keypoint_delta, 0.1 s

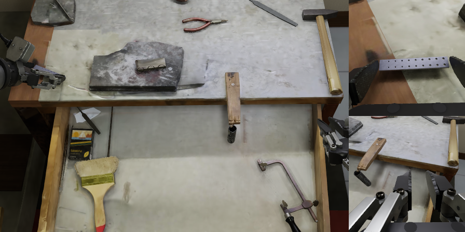R 249 747 437, -21 51 84, 97 0 24, 22. L -340 845 649, 29 76 58, 90 0 -44, 85. Camera 859, -4 85 52, 100 5 0

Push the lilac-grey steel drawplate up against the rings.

R500500500504500501495500499 L535464495488496519493495499
